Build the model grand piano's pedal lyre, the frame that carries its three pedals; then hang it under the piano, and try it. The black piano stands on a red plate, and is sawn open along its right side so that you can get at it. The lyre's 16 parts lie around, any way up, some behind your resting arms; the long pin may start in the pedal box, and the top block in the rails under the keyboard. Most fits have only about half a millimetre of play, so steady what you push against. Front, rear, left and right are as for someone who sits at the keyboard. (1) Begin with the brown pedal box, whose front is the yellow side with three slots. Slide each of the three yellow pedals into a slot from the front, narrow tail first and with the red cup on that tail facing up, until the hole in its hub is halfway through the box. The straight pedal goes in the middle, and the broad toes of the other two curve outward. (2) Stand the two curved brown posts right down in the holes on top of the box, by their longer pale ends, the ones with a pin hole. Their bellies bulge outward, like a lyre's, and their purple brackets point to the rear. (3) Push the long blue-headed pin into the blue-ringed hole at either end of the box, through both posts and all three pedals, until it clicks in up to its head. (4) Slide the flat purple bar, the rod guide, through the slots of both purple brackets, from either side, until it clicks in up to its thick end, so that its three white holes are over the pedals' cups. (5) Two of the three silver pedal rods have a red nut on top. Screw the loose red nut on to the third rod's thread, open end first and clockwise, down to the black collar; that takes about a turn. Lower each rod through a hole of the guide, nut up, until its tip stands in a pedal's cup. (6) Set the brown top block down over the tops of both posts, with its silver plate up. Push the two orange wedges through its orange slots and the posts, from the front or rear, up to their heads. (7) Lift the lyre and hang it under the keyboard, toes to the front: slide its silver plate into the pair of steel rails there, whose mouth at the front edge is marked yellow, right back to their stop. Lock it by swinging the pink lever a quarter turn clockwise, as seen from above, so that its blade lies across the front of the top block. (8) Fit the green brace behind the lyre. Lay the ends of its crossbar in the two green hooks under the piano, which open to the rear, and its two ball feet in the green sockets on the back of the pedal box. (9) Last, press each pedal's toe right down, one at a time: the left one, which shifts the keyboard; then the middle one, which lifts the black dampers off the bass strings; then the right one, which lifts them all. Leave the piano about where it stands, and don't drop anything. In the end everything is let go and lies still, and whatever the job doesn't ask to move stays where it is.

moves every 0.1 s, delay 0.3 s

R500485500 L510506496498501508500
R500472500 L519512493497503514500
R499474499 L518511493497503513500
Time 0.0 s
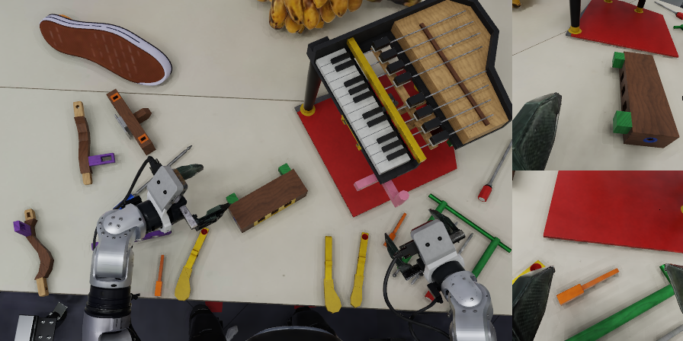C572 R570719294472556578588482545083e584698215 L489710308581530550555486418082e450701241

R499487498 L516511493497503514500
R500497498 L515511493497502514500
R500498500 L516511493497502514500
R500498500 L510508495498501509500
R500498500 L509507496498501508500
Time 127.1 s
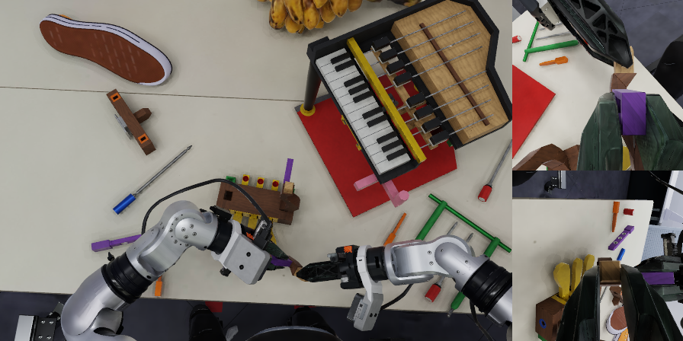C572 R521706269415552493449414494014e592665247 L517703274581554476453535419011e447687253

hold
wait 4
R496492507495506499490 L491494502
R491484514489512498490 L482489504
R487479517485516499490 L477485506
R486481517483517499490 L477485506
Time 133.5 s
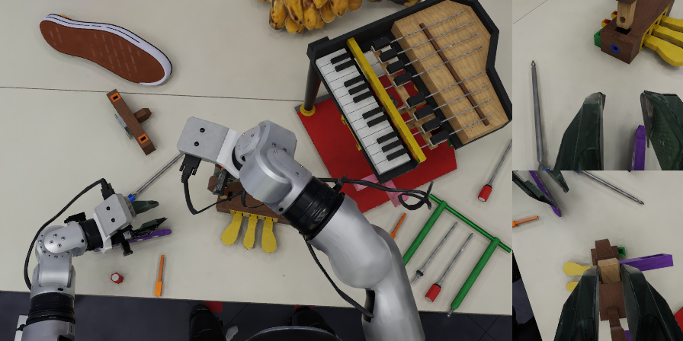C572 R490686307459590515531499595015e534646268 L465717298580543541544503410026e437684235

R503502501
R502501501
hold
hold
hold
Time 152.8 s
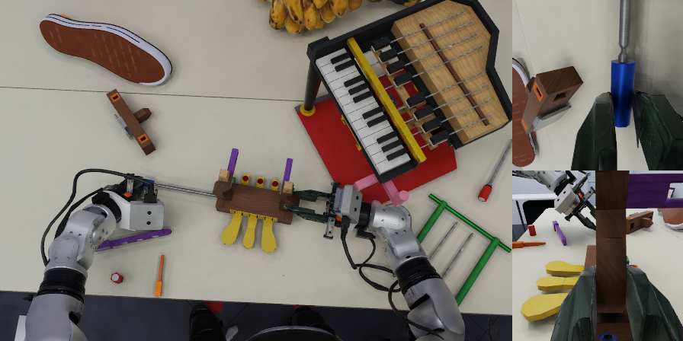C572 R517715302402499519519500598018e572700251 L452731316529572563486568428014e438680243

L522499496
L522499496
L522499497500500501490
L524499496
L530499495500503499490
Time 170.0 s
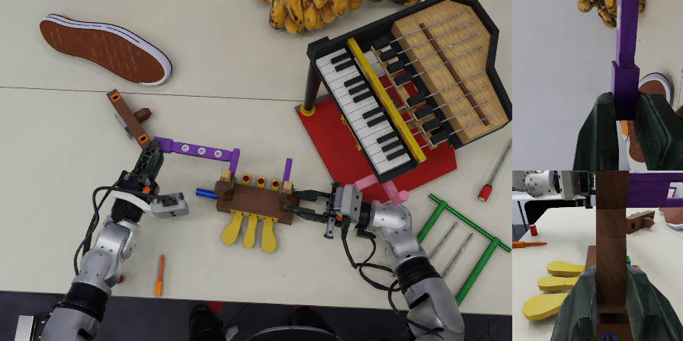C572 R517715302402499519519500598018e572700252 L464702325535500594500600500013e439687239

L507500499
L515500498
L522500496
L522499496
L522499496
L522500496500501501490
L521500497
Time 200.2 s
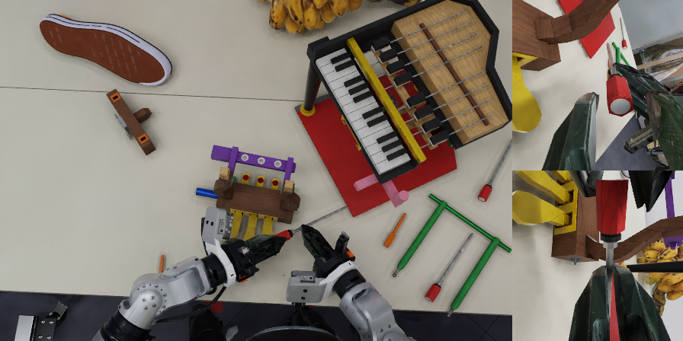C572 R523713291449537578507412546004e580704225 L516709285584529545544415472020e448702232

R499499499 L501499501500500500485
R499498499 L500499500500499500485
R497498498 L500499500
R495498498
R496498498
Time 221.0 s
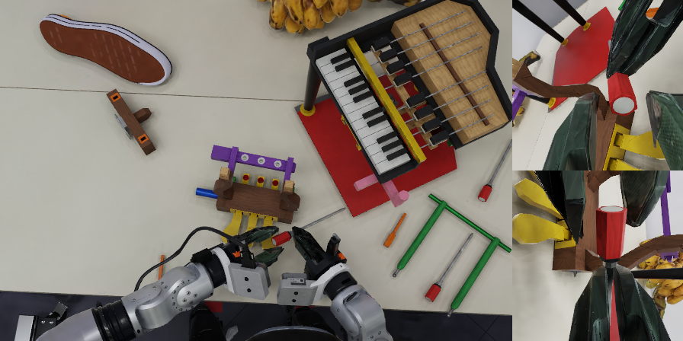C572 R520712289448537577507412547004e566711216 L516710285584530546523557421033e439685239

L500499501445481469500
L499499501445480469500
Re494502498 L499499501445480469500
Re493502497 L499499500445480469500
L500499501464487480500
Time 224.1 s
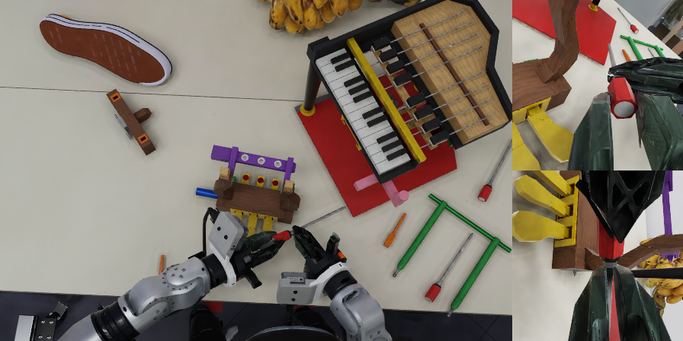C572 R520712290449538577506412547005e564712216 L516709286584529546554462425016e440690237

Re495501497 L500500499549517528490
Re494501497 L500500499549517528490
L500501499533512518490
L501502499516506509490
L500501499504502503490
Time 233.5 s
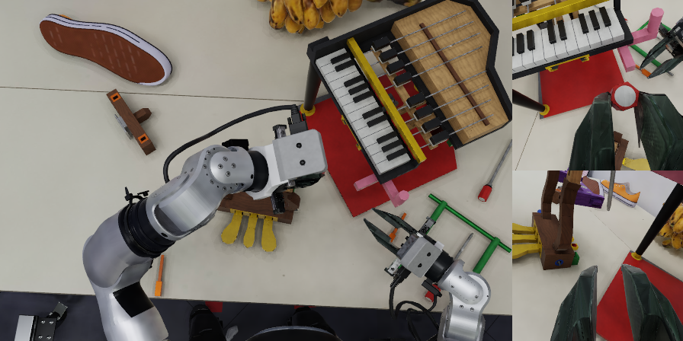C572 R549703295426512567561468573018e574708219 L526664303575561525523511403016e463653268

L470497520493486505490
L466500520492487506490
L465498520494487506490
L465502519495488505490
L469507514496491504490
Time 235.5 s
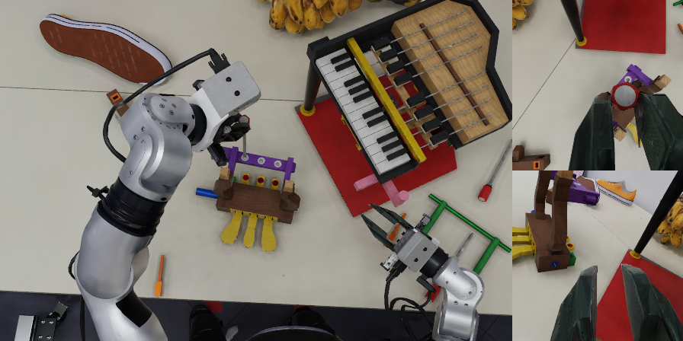C572 R549704296427513567561468573018e573709220 L501665317555577533550501414016e465643265

L497501501
L498500501
hold
hold
hold
hold
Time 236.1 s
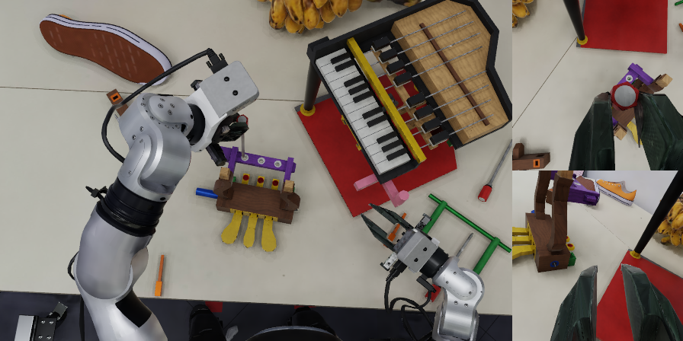C572 R549704296427513567561468573018e573709220 L501665317554577534552501414016e464644265

L501501500500500499490
L501502500500500498490
L502502499
L501501499
hold
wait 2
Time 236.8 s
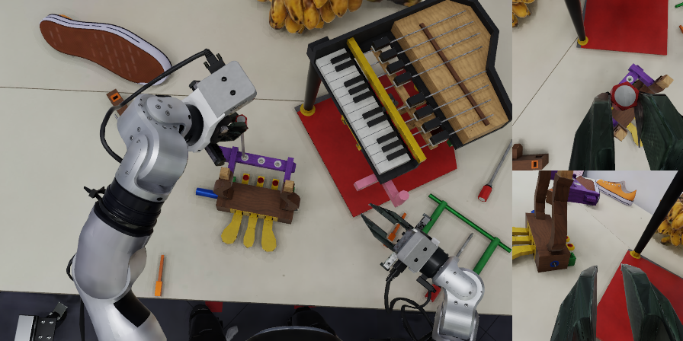C572 R549704296427513567561468573018e573709220 L501666317555576534552500415016e464644265

L501502500
L501503500
L501503500
L500502500
L500503500
L500505500
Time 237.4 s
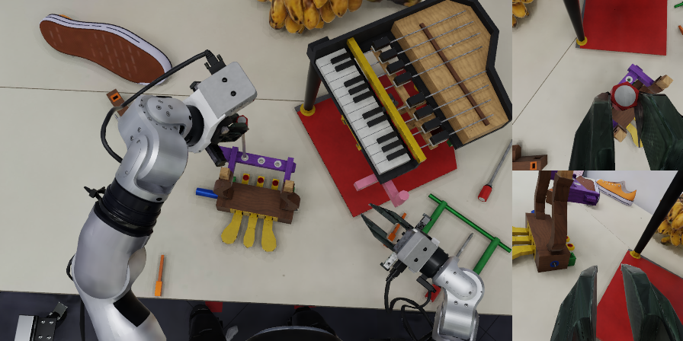C572 R549704296427513567561468573018e573709220 L501666317556576534552500414015e464644265

L500507500
L501507499
L501506499
L501503500
hold
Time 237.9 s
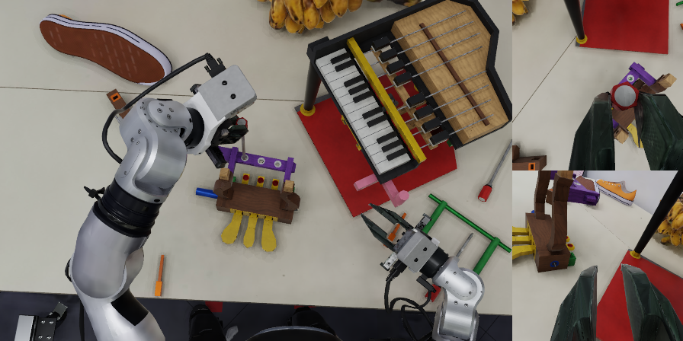C572 R549704296427513567561468573018e573709220 L501668317556576534552500415015e463646265

hold
hold
L501512500
L500523500
L502528499501500500490
L503526499
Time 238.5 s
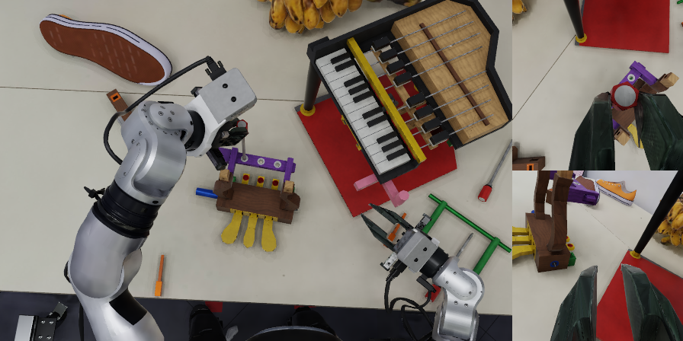C572 R549704296427513567561468573018e573709220 L501670317556576534552500415015e461648265

L503526499502499500490
L503524500
L503514500
L502511500
L502511500501500499490
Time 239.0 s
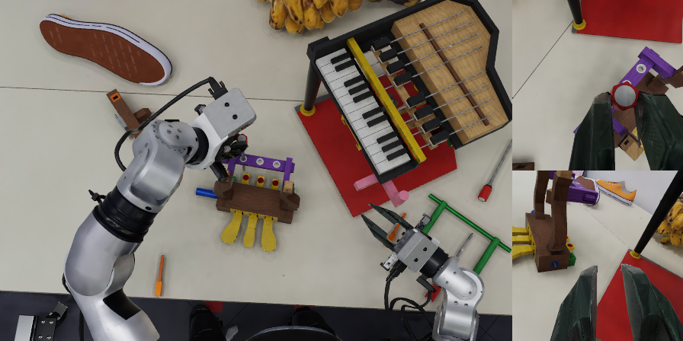C572 R549704296427513567561468573018e573709220 L500684317555577534553499415015e457656266

L502512500
L502509500
L502504500
L503503500
L502504500
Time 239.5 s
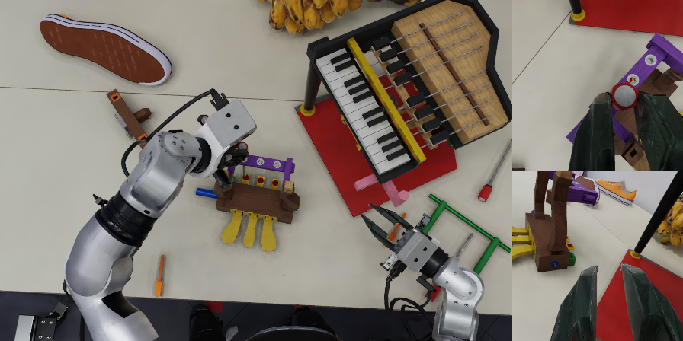C572 R549704296427513567561468573018e573709220 L500692317554576535554499416015e455661266

L502504500
L502504500
L502505500
L502504500
L502501500
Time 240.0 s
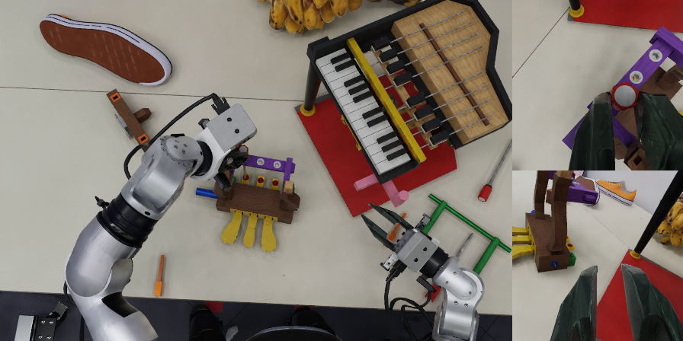C572 R549704296427513567561468573018e573709220 L500695317554576535554500416015e455663266

L502499500
L502499500
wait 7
R504503496500499492500 L500500500501499500514
R509505492500498484500 L500500500501499500508
R513507488501497478527 L500500499500500500505
R514507487501497478527
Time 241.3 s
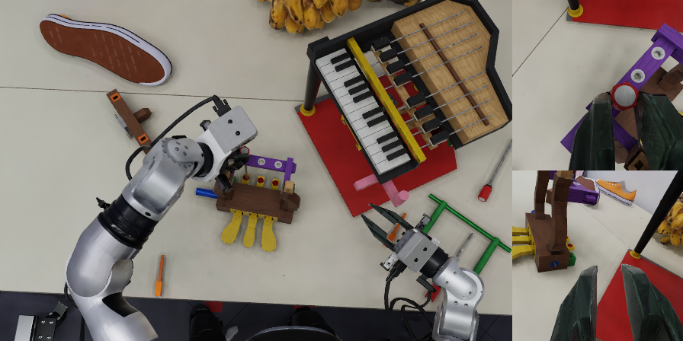C572 R549704296427514567560467573018e574708220 L501696317555576535554500416017e455664266

R515507487501496478516 L497491500
R516507488501496477500 L496481500
R517507488501495477500 L495474499
R517507488501495477500 L495475498
R518507488500495478500 L495486499
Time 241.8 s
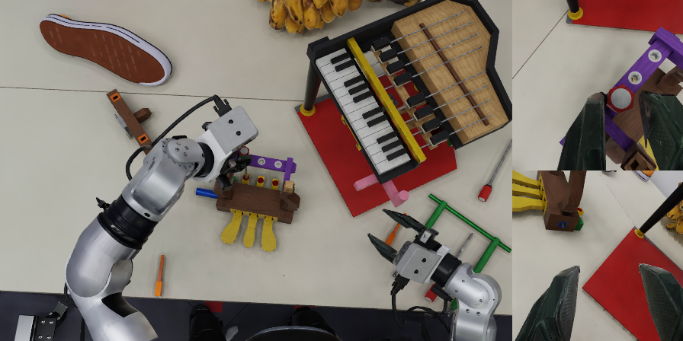C572 R554707291431536563544451576045e579704217 L501694317555575535554500416023e455663266

R519507488500495478500 L496496500
R519507488500495478500 L497501501
R519507488499494477500 L498500501
R520507488499494477500 L498500501
R520507488499494477500 L498500501
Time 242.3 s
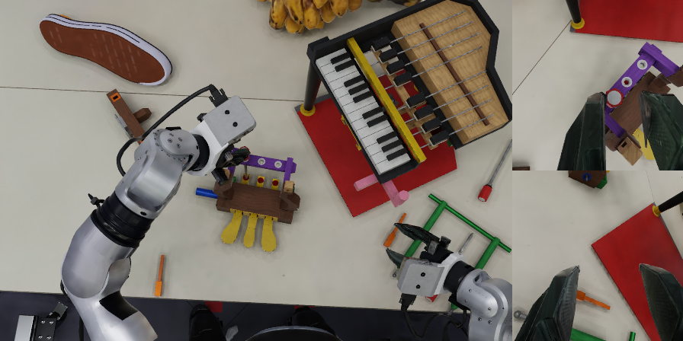C572 R561711285441558557518441579045e584698214 L501686316556575535553500415023e456658266

R520507488499494478500e511479492
R520506489499493478500e511478492
R519506489499493478500
R519505490499493479500
R519506489499493478500
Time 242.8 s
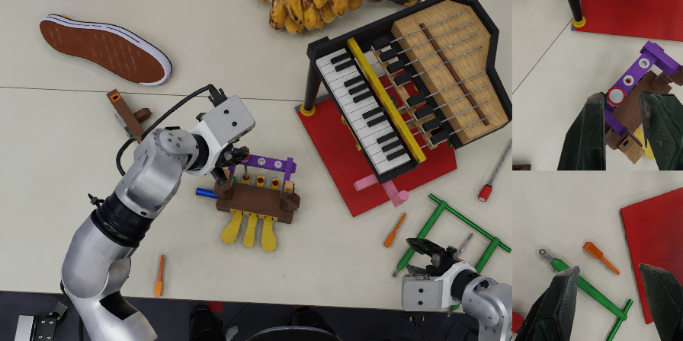C572 R568714279459577549488442581045e588692211 L500686317555576535554500416023e456658266

R519506489498493478500
R518506489498493478500e505483494
R518506489498492477500e505482494
R516505489498492478500
R515504491499492478500
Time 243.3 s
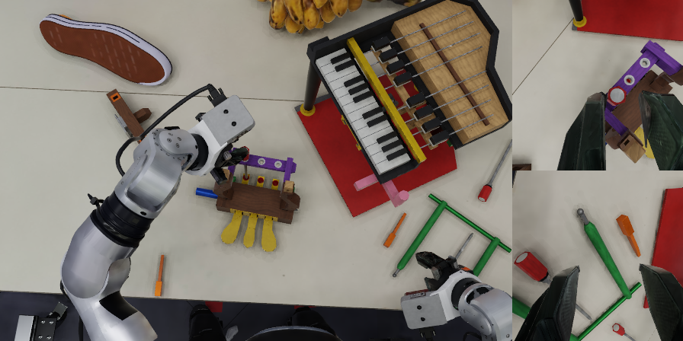C572 R574717274478588542461452579045e590686209 L500686317555576536554500416023e455658266

R514505490498492478500
R513506489498492478500
R509504492498495485500
R508504492498496486500
R507504492498496486500e502491498
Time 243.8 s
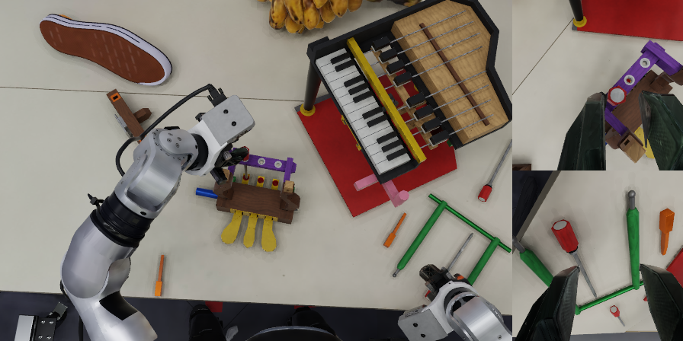C572 R579720269502592538437471572045e592680207 L500686317555576536554500416023e455658266

R507504492498495486500e502490498
R505504493499495487500
R503504494500496487500
R503504493499496486500
R503504494498497489500
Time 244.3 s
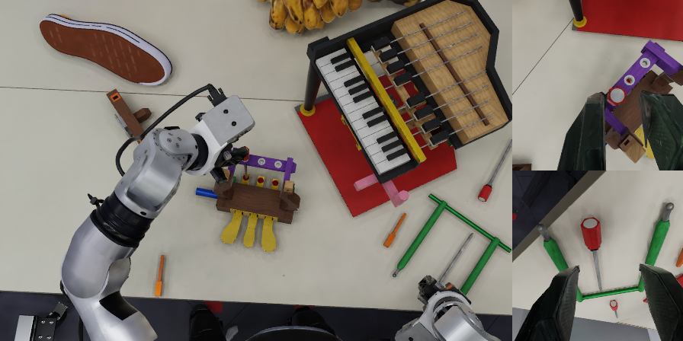C572 R580722265518591536425489565045e592678207 L500686317555576536554500416023e455658266

R503502496499499494500e502494502
R504501497499501497500e502494501
R504500499
R503500500
R504501499
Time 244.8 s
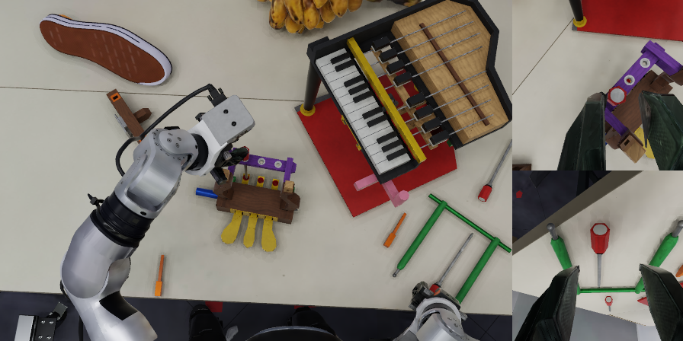C572 R580723263527589536421499561045e592678208 L500686317555576536554500416023e455658266

R504501499
R504500500
R503500500
R502500500
hold
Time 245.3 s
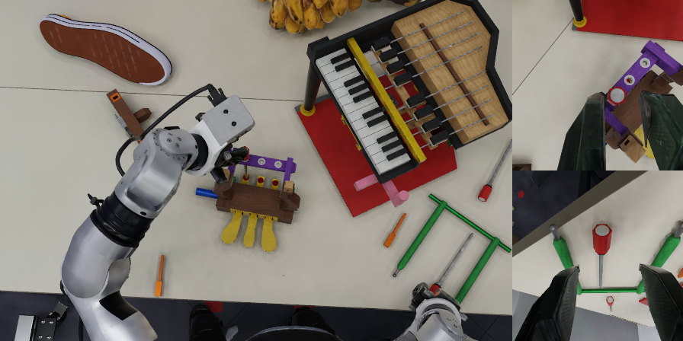C572 R580723263528589536421499562045e593677208 L500686317555576536554500416023e455658266

hold
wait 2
R503508501
R504514503
R505517503
R503515503
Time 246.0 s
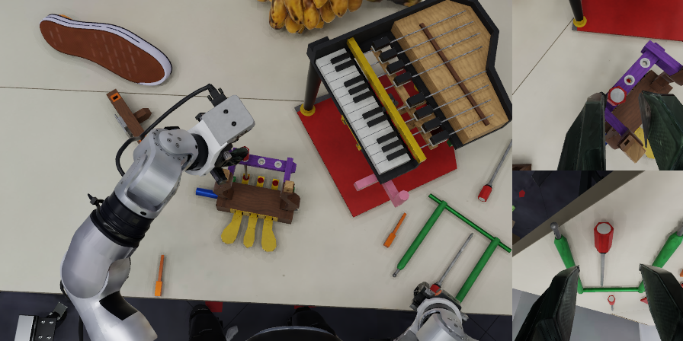C572 R581724263529589536422500563045e592678208 L500686317555576536554500416023e455658266

R502513502
R501510502
R501508501
R501508502
R500508503
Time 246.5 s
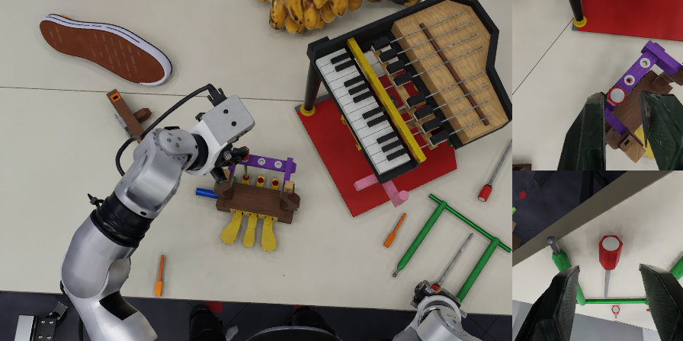C572 R583730265529589536422500563045e592680208 L500686317555576536554500416023e455658266

R500508503
R500506501
R500503500
R499501500500500500460
R499500500500500500460
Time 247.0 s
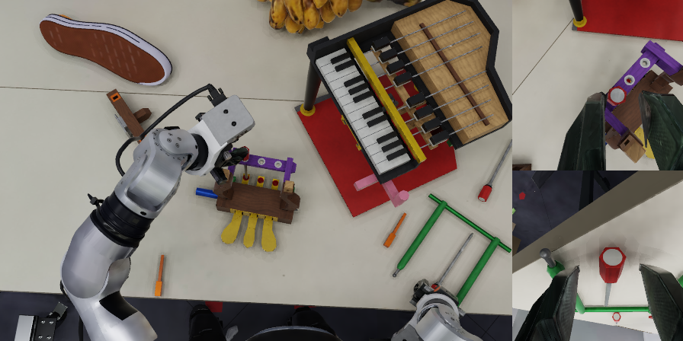C572 R583733265529589535422500563045e592682209 L500686317555576536554500416023e455658266

R499500500500500500470
R499499501500499500485
R499499501500499500485
R499500501500499500485
R499500500
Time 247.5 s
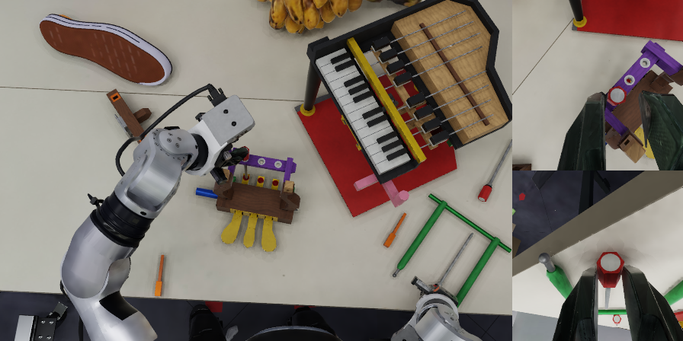C572 R583733265529589535422500563017e592682209 L500686317555576536554500416023e455658265

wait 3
R499487500 L486497495500502499500
R498473501 L473494491501503497500
R497473501 L474495491502503498500
R487475508501505508490 L484493494501508498500
R478477513500509514490 L486488499501512498500
R479483511499508512490 L487490503501510498500
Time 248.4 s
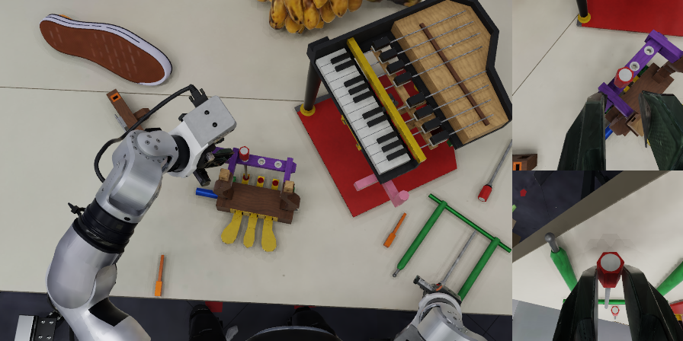C572 R583727266529589536421501562017e593679211 L492684315557574536554500416023e451657262

R478485506497510513490e507485524 L491497502501505499500
R475484507496511514490e506479529 L497501500
R478485507497510513490
R476485507497511514490
R475483508496512514490e500479528
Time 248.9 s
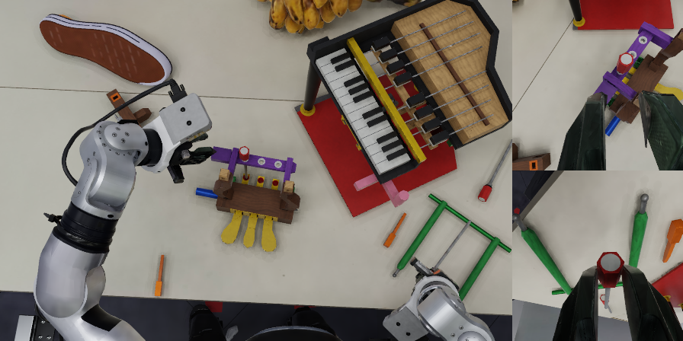C572 R574717272519592534429489570016e595675220 L488680315563572531543501410023e449656260

R477483508497510512490e499475526
R478487504494512513490
R474485506495512515490
R477485507495511513490
R479489505493511512490e492498528
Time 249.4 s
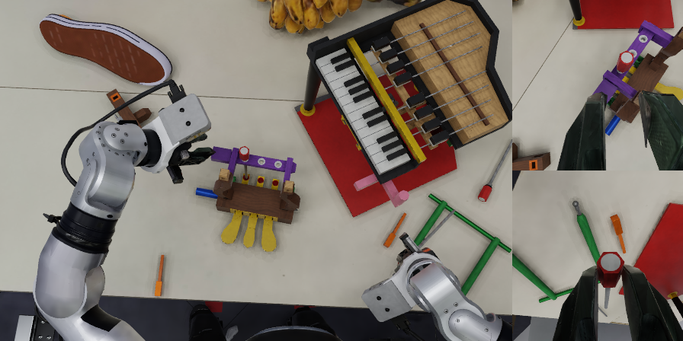C572 R563708277505595532442477578016e595667233 L488681315563572530543500410023e449656260

R477484509494512513490e490494530
R479484509495512512490
R478485509494512512490
R477481512495513512490
R478480512496512512490
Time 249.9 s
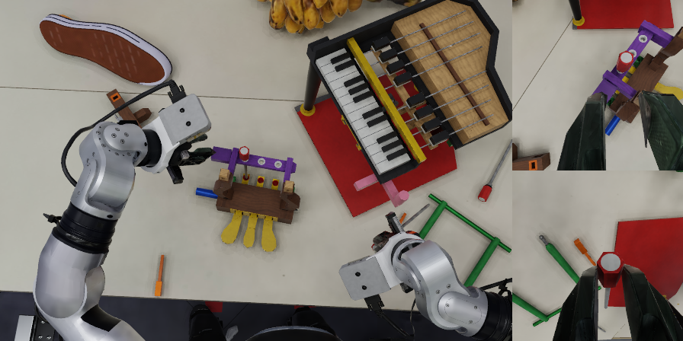C572 R552699281491595530456469584016e592666245 L488681315563572530543500410023e449656260

R478482512495512513490
R475479514497512514490
R476477515498512512490
R476477515498512512490e482483516
R475475516498513514490
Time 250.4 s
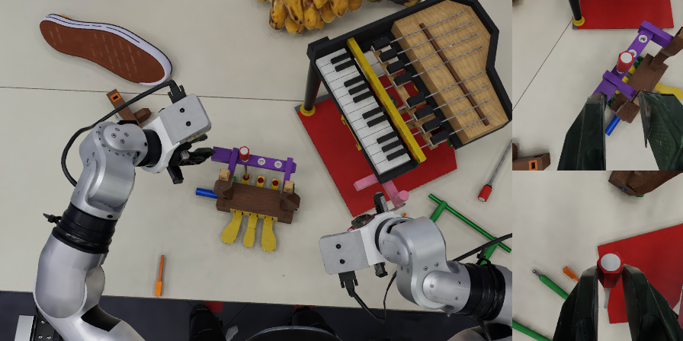C572 R541691286478594528474467591016e586662256 L488681315563572530543500410023e449656260

R476477514498511513490
R476476516498512514490
R474473518499513515490
R478475516499511513490
R478474517500512514490e482486507
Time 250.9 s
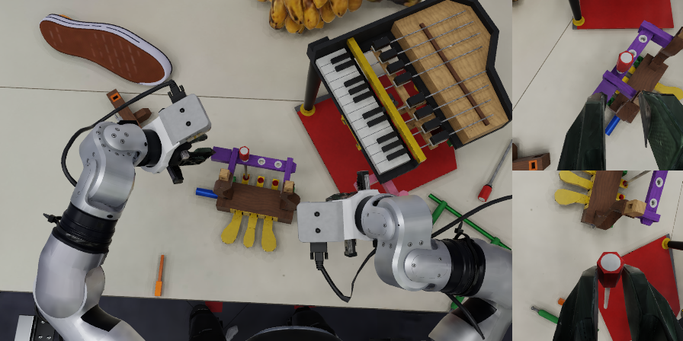C572 R529682291466589529494467594016e577657264 L488681315563572530543500410023e449656260

R475471520501513516490e480486507
R478477513499510513490
R479477515499511514490
R477473517499512516490
R473472518499513519490
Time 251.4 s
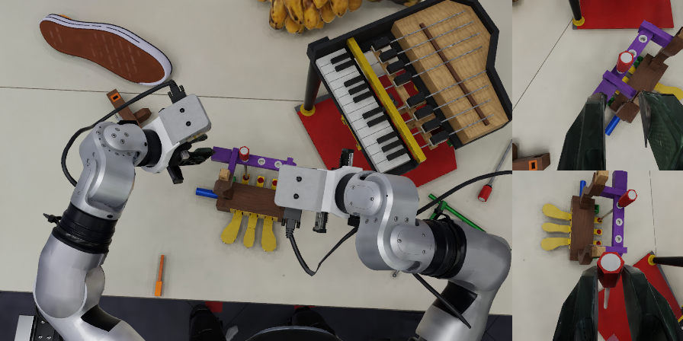C572 R518672298453582534517471594016e568653268 L488681315563572530543500410023e449656260

R475475517498514520490
R478479517497513520490
R480480516498513521490
R486484517499514521490
R489487516499513520490
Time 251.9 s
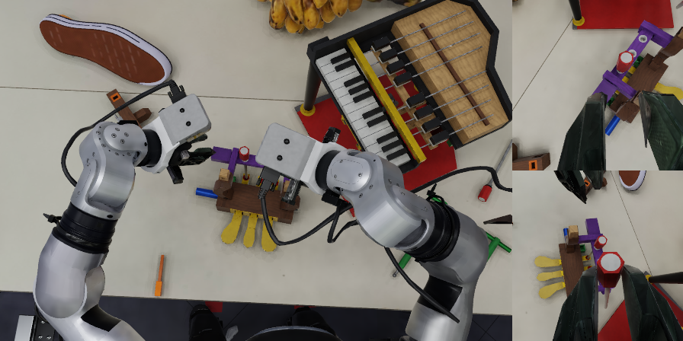C572 R508665307443570543542479588016e562652271 L488681315563572530543500410023e449656260

R495491514499511518490
R499493511500509515490
R501494508501507513490e510511499
R499492504502504510490e513504497
R497495502502502506490
